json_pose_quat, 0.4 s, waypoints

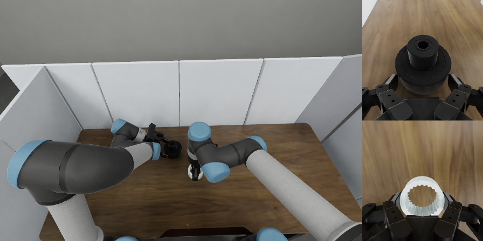R 304 -18 119, 0 0 -100, -99 17 0, 65. L 474 114 42, -8 -76 -64, -100 10 1, 82. Camera -84 60 912, 66 -3 -75, -6 -100 -1
{"right": {"position": [0.304, -0.018, 0.119], "rotation": [0.000, -0.644, 0.765, -0.002], "gripper": 0.065}, "left": {"position": [0.474, 0.114, 0.042], "rotation": [0.315, 0.610, -0.670, 0.281], "gripper": 0.082}}

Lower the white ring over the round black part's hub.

{"right": {"gripper": 0.024}, "left": {"position": [0.329, 0.034, 0.031], "rotation": [0.321, 0.584, -0.694, 0.272], "gripper": 0.042}}
